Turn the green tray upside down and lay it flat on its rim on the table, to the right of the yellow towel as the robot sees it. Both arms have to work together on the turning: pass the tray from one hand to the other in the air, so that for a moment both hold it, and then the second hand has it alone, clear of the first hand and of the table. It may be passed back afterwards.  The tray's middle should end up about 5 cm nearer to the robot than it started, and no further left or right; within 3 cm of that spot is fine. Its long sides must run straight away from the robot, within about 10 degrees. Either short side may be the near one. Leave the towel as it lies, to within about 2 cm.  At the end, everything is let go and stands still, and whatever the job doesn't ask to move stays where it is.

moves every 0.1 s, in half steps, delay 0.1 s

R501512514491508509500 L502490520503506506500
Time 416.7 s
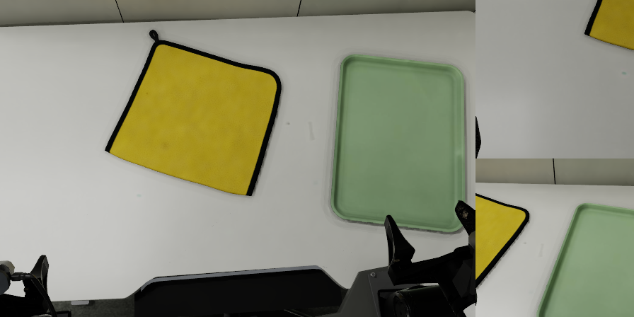C573 R562673286480544588598506519100 L417682271500567575600497503100

R504522528482516519500 L505478541509514513500
R505532539476524526492 L507470559512520519500
R507536543476528528492 L509466565514520519500
R511538541476530526492 L511468567514522521494
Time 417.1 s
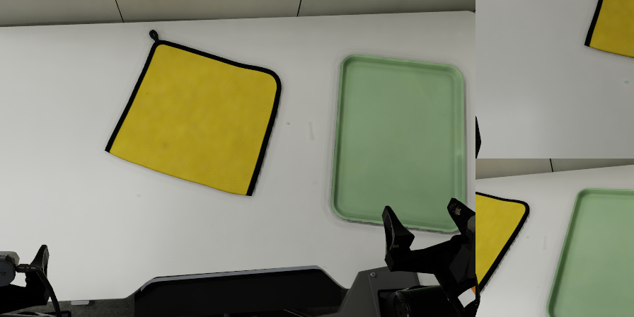C573 R562677290482551584598517510094 L417679276500564577600503497100

R511538539476530526495 L511468567514522521494
R511540537476532526493 L513470567514522521495
R513542537476532526495 L513470567514520521500
R513546533478532526494 L513472567516520521500
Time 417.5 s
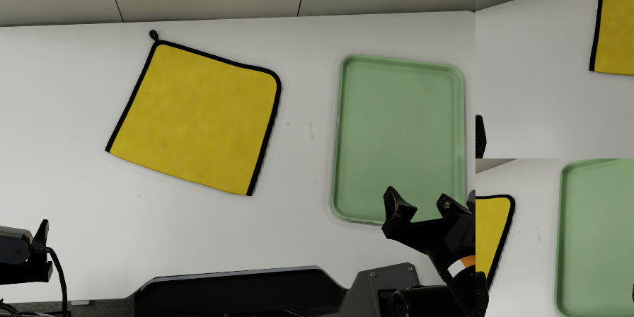C573 R563684296488562578594532488084 L419675288502559581597518484093

R512546531478532526500 L515472567516520519500
R516548527478534524494 L517474568517520517495
R518550526478534522495 L517476566516520519495
R516552521480536522494 L517478566516520521500
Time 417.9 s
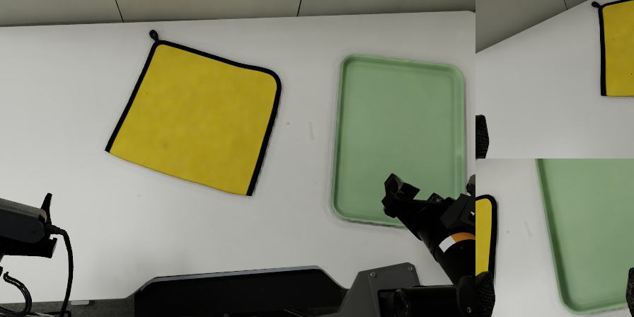C573 R565691299492570571586541470077 L421671296505553584593528477089

R514552519480536522500 L515478565516518523500
R515552515480538522494 L515480563516518523500
R515552513478536520495 L517480564518518524500
R515554509478536518493 L517480562518518524494
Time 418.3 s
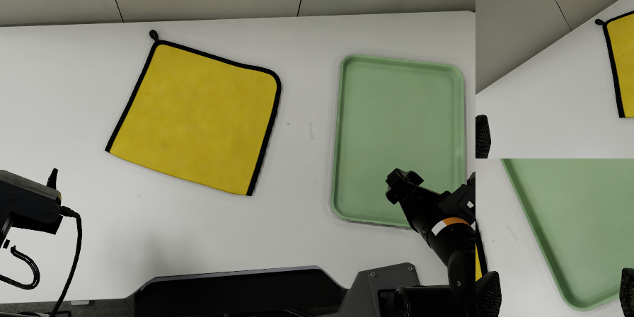C573 R567700302495577563571547447069 L423669306507548587586541470088

R516556505480536518495 L519482562518518524494
R518556501481538516494 L519484562518518524495
R518556499481538516500 L519484562520518522500
R518556495481538516494 L521484560520518522500
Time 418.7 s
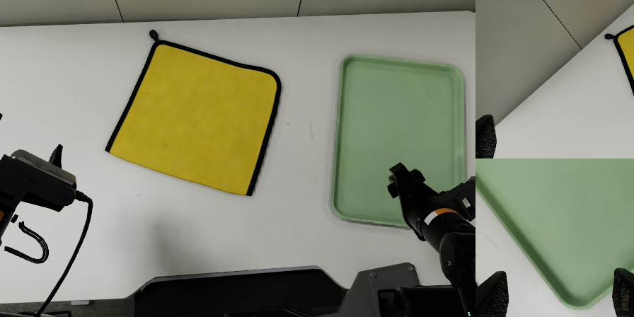C573 R569709302498584554553546429061 L425668315510542590577555466081

R519556493481538514500 L521486558520516522500
R515556489481538514494 L520490556518514520500
R515556487481540514495 L522492554518514520500
R515556483481542514494 L524492552520514522494
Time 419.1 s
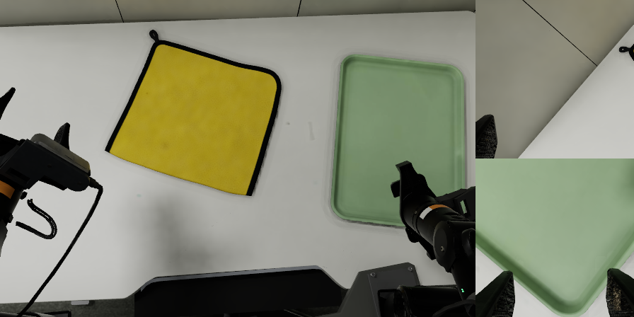C573 R571719300500590543530541414052 L428668325513535593565568465081

R516554479479540512500 L524492552522516524494
R514550479481538510494 L522494548520514522494
R512544479483534509495 L519496540517510517500
R512536481487528507500 L517496534515508515500
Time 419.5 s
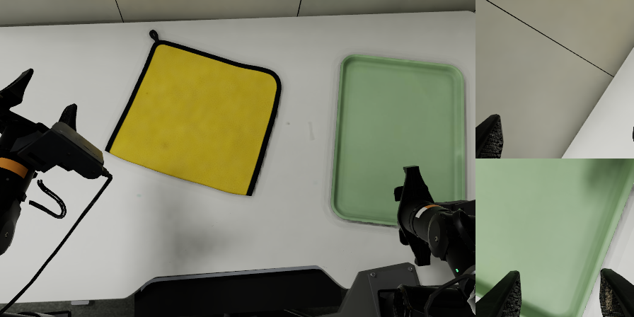C573 R572726298502594534510533406045 L431669332516530594553577466073

R509524487492518503500 L512494523511506509500
R507520487492514503500 L510494519510504505500
R505520486492514503500 L511494517510504505500
R505522484492514503500 L511496517509504507500
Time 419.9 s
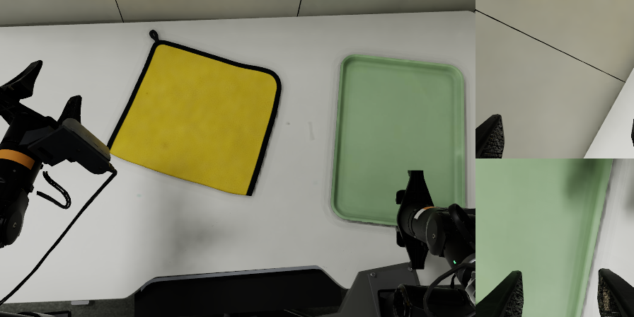C573 R573729296502596529499529404044 L433669336517527595546583468072

R505522484492516503500 L511496517508504505500
R505520484492516503500 L509498517508504505500
R505520484492514503500 L509498517508504505500
R505514486494510502500 L507494515508502503500
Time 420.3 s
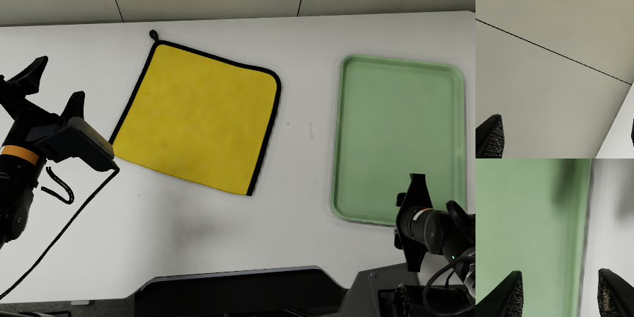C573 R573732294502597526491526404044 L433670337518525595543585469072

R505510490496504500500 L505494508506502502500
R503508492 L503494506
R502506494 L504494504
R503506492 L504494504
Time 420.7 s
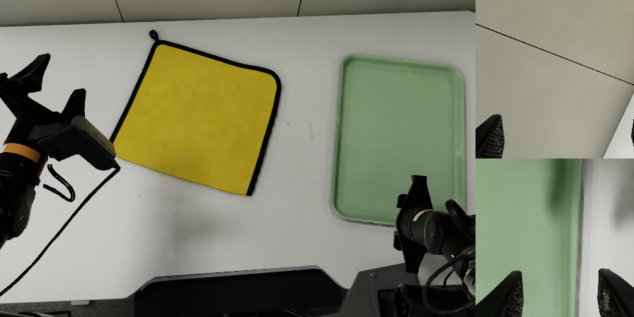C573 R574733294502597525488525404044 L434670338518524595541586470072

R503506492 L504494504
R502506494 L504494504
R502504496 L504496504
L502496502
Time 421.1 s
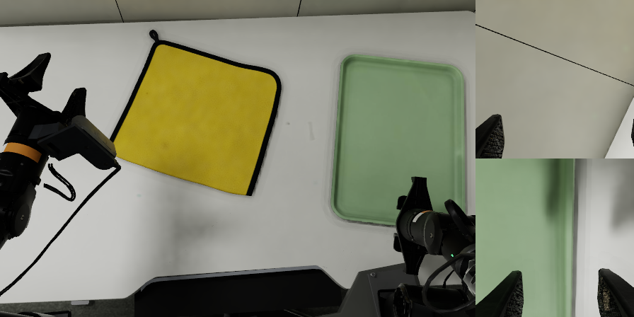C573 R574733293503597524488524404044 L434670339519523595541586471072

L502496502
L500496502
L500496502
hold
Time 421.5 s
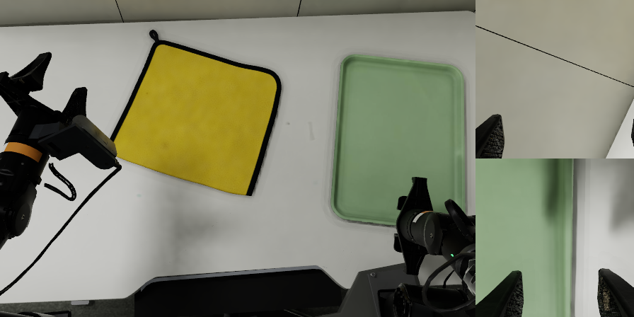C573 R574733293503597523488524404044 L434670339519523595541586471072

hold
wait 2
R498504498
R498510494
R499512492
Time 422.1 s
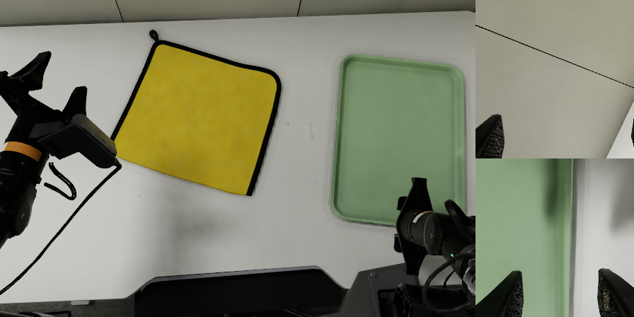C573 R574734293503597523488524404044 L434670339519523596542586471072

R498508494
R500510500
R500514502
R500512504
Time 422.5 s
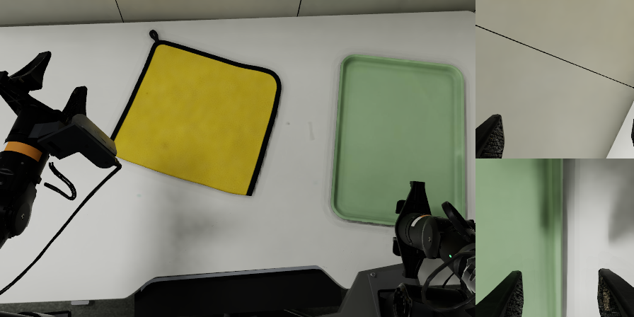C573 R574736292503597523488523403044 L434670339519523596542586471072

R500512506
R500512504
R500512504
R500512504
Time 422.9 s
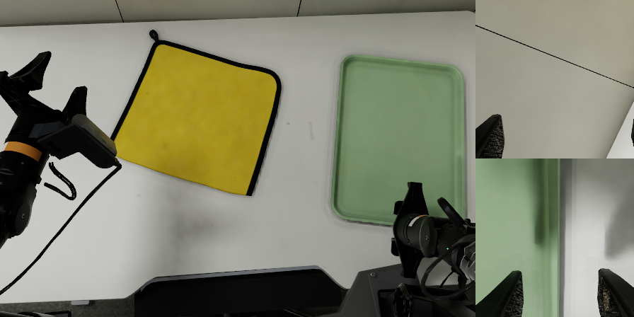C573 R574738292503597522489522403044 L434670339519523596542586471072

R500510504
R500510504
R500508504
R500508504
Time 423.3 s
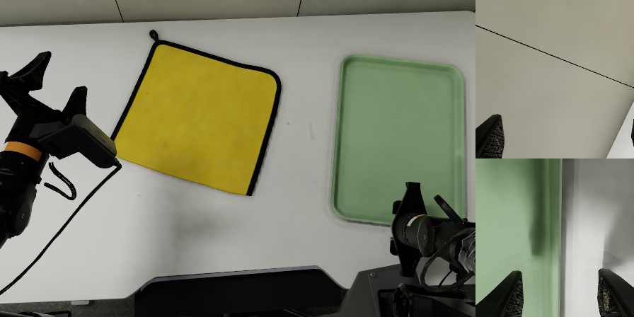C573 R574740292503597522490522403044 L434670339519523596542586471072

R500508502
R500508502
R500506502
R500506502
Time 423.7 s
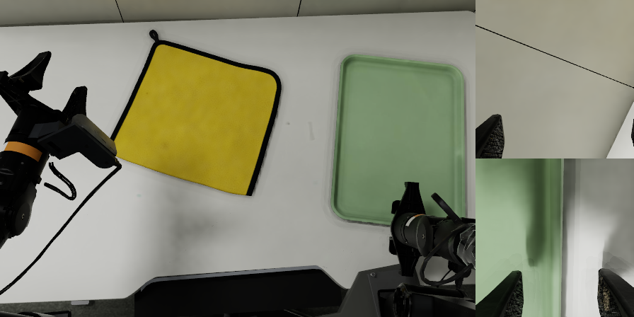C573 R574742293503597522490522403044 L434670339519523596542586471072

R502506502
R502508502
R500508502
R500508502
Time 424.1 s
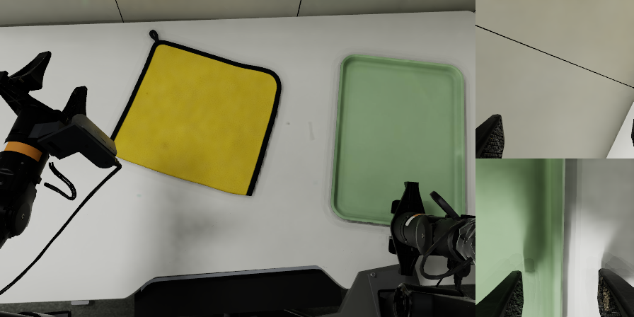C573 R574743293503597522489522403044 L434670339519523596542586471072

R500508502
R500508500
R500500500500500500500
R500500500
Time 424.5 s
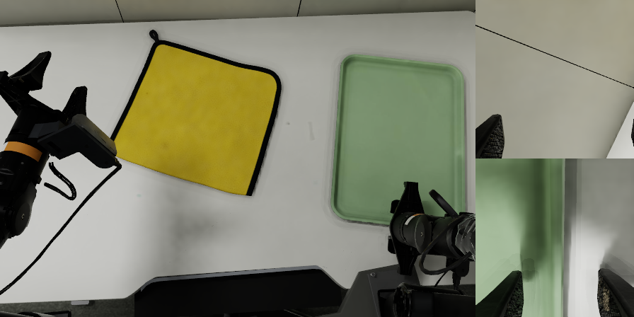C573 R574743293503597522488523403044 L434670339519523596542586471072

R498500498
R498498498
R498496498
R498494498
R498494498
R498496498
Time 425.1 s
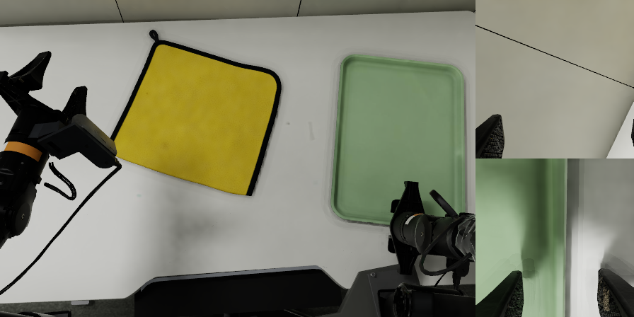C573 R574743294503597523489523403044 L434670339519523596542586471072

R498498498
R498498498
R498500500498502500485
R498502500498504502485
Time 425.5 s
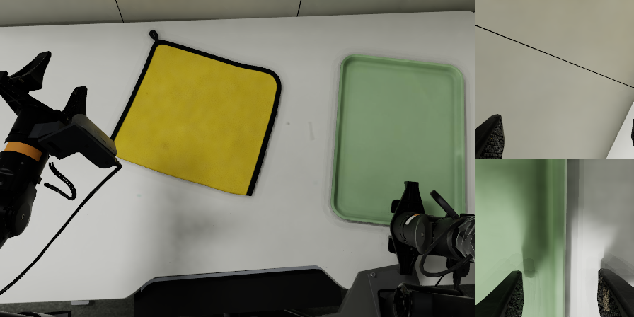C573 R574743293503597523489523403036 L434670339519523596542586471072

R500504502498504502483
R500504506500504500489
R500504506500504500491
R500504506
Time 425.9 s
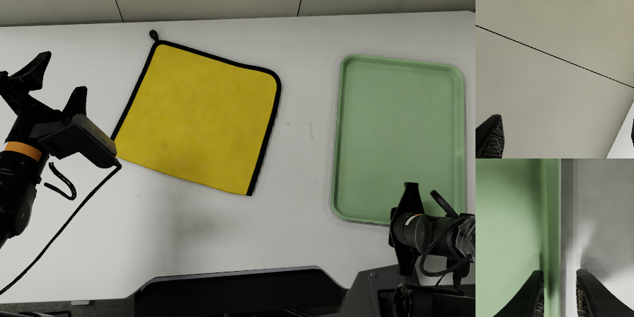C573 R574743293503598522488522403018 L434670339519523596542586471072

R500504502
R500504500
R500504500
R500504500
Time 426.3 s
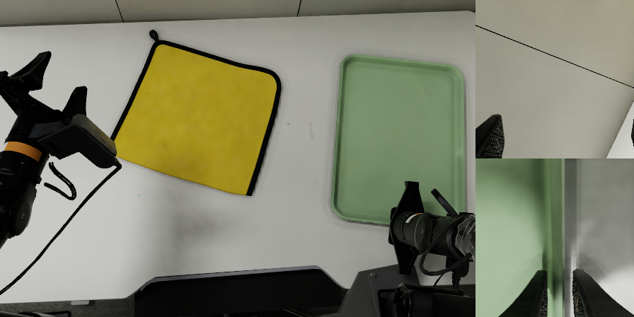C573 R574743294503597522487522403015 L434670339519523596542586471072

hold
R500502498498500500484
R500502500498500500484
R498502496498500500490
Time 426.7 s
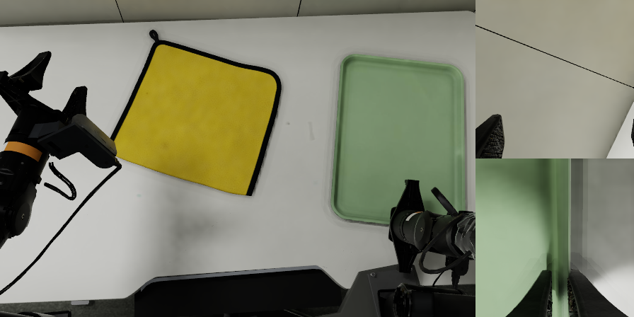C573 R574743294503597523487523404010 L434670339519523596542586471072

R498502496498500500490
R500502496498500500490
R500502496
R500502496
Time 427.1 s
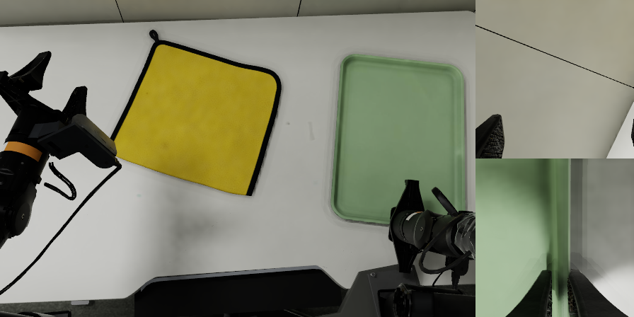C573 R574743294503597523487523404010 L434670339519523596542586471072

R498502496
R498502496
R500502496
R500502496
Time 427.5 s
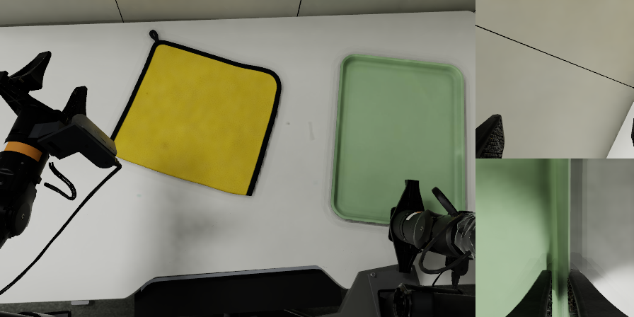C573 R574743294503597523487523404010 L434670339519523596542586471072

R500502496
R498502496
R500488498 L510494501505506506500
R500474500 L520488504509512513500
R500446506502500500490 L530484506513518517500
R503426512508500499490 L534482505515520517500
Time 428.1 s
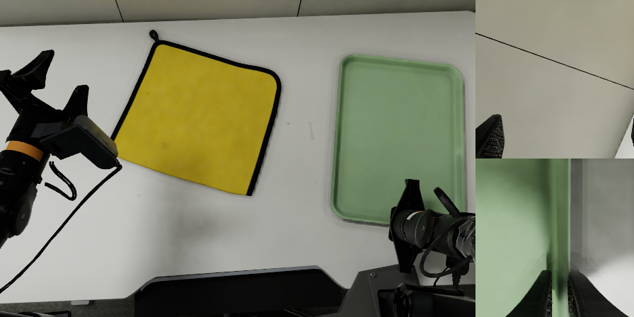C573 R574740294502597522487522403010 L437668339523520595535589472072

R507412517512500497490 L536484503513520517500
R504406520516502497491 L534486501513520515500
R503426518514502499492 L524490502509514511500
R502424522516500499492 L526492498509516511500
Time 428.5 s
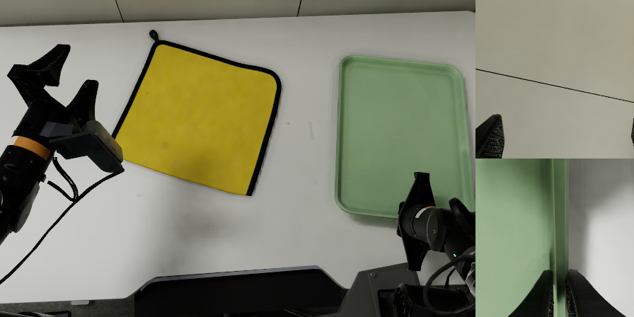C573 R574730294503597524488525404008 L441666340531517594525594475072

R503412532522500498492 L528492498509516511500
R503420536522500498492 L524494498507514509500
R499416540526496498492 L526494496507514511500
R495406542528492500492 L528494496509516511500
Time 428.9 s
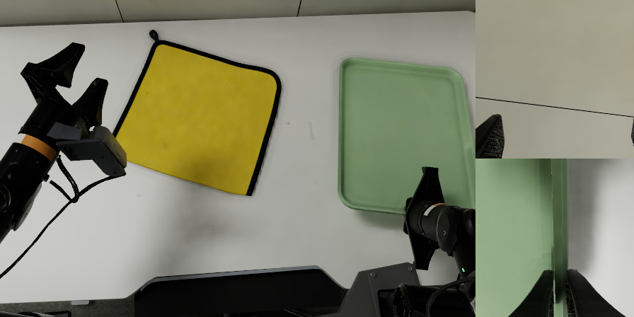C573 R574719295503596528488528405008 L446665340539514591516596478072

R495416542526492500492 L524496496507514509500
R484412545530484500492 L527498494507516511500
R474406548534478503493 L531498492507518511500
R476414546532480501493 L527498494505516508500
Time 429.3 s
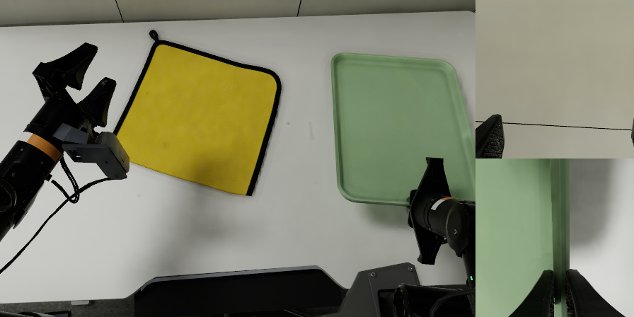C573 R572711298500594534493533406005 L450665339545513588509598481072

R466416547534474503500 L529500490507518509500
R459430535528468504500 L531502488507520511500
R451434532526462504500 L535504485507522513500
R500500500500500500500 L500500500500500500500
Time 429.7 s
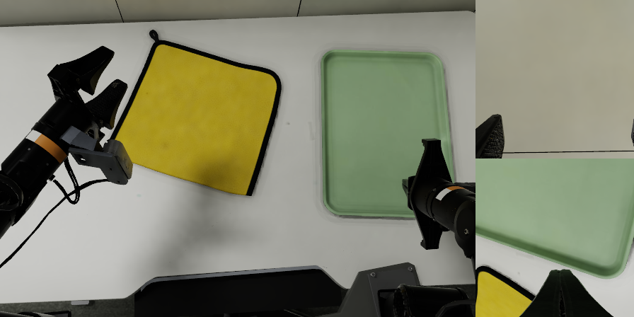C573 R567700304492588546506547412000 L456664337554512583501599484072

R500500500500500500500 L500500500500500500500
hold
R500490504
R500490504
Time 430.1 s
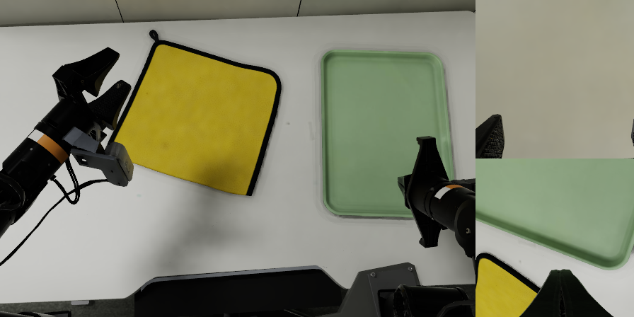C573 R566699305490588546509547412000 L456664337556512582500599485072

R500490504
R502490504
R507520509500506498514
R515548511496510498510
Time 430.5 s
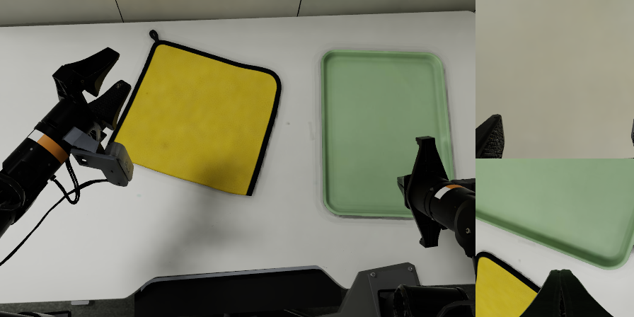C573 R565699305490588546509547412002 L456664337556512582500599485072

R517558511494512498505
R519570508492512495508
R524576504493514493509
R522568502495512494505
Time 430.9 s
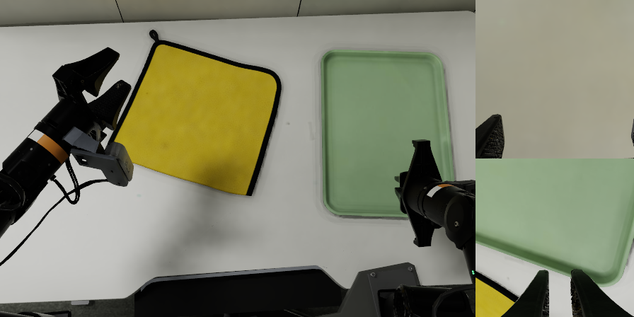C573 R567709305493591542505542409016 L456664337556512582500599485072

R518568495494512496511
R515566491494510496510
R513564487494508496505
R509542493496506496500
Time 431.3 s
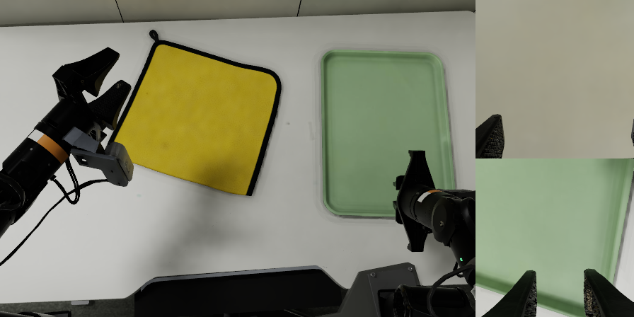C573 R570721303498593537500537407028 L456664337556512582500599485072

R507532493498504498511
R505528490498504498511
R503530486498502498505
R503526488
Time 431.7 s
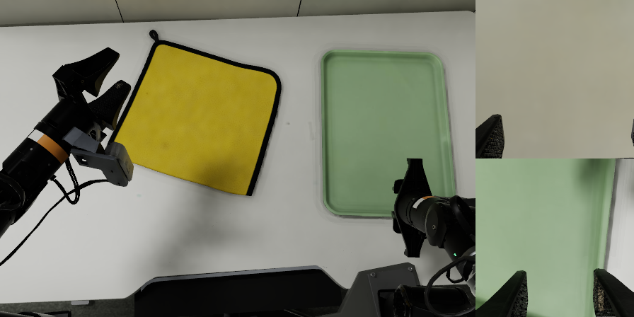C573 R571727301500594534498534406039 L456664337556512582500599485072

R503522490500502498500
R503518492
R500518494498500500500
R500518494
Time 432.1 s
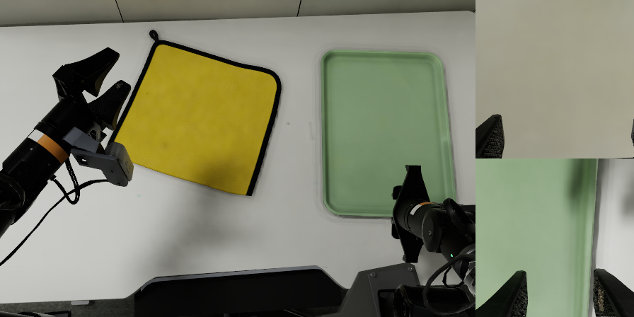C573 R572731299501595533497533406039 L456664337556512582500599485072

R501518492
R500512494500502500500
R502506496
hold
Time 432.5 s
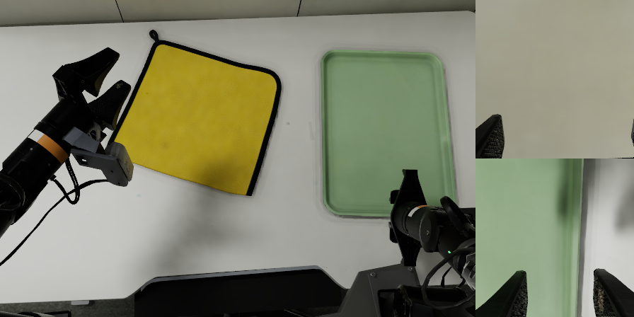C573 R571733298500595530497530405039 L456664337556512582500599485072

hold
hold
hold
R500514498
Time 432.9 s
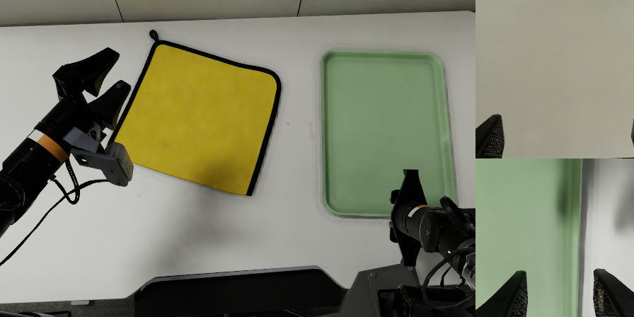C573 R572733298501595531496531405039 L456664337556512582500599485072

R500528494
R500530500
R500530506
R501522514504500498500
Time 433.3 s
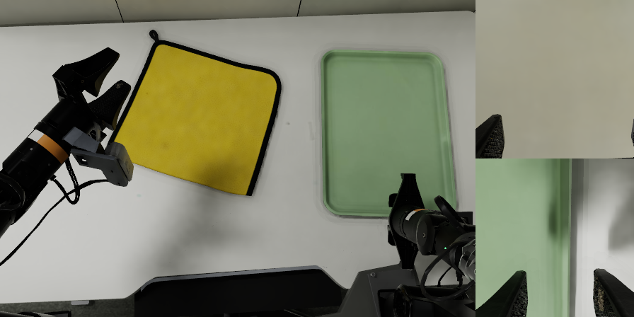C573 R572737297501595530496530405039 L456664337556512582500599485072

R500516520506500498500
R500510526510498499495
R499506532514498499495
R499502536516500499494
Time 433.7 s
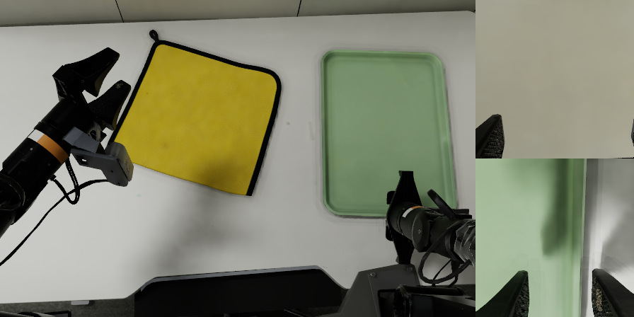C573 R572740301502594534497534406035 L456664337556512582500599485072

R499500536518500499500
R501496540518500499494
R503496542520500500500
R500494544520500500494
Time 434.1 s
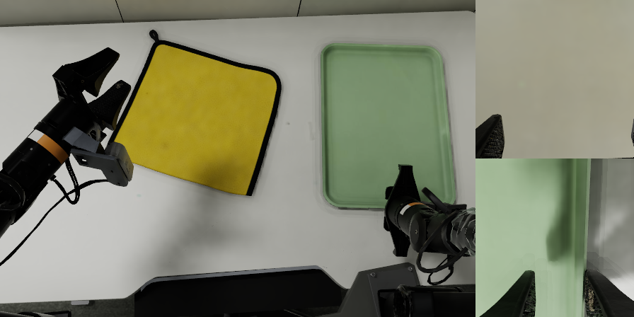C573 R572741305502592540496540408028 L456664337556512582500599485072

R500494544520500500500
R501492534516500499500
R501492532514500499500
R502494530514500499500
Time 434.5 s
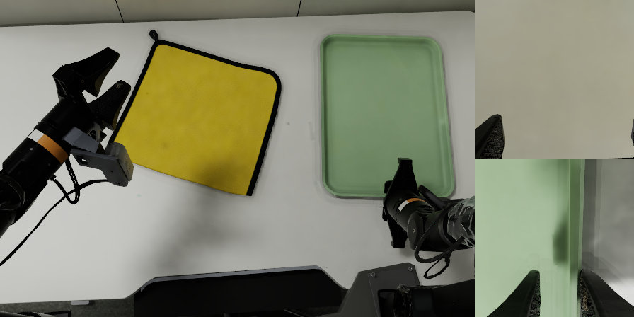C573 R572741310502588547496547412024 L456664337556512582500599485072

R501494532514500499500
R501492532514500499500
R500492530512500499494
R499492532512500499494
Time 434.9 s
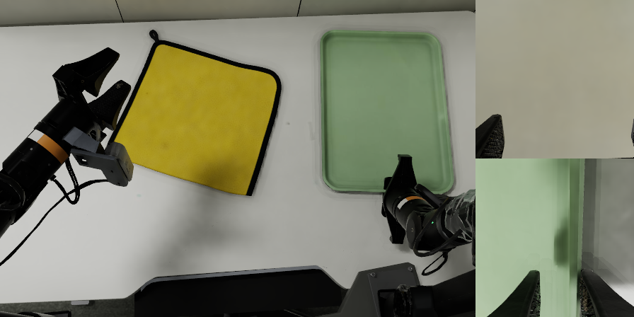C573 R572741312503586551496551414022 L456664337556512582500599485072

R502492530512500499500
R502490528510500499500
R502490522510500499500
R502492520508500501500
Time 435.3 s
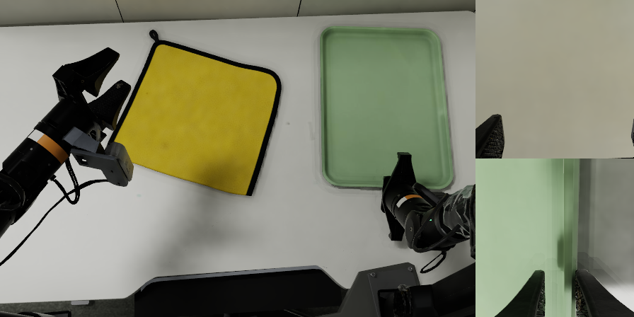C573 R572741314503585553497553415018 L456664337556512582500599485072

R503492518506500500500
R501492516
R503492512
R503494508
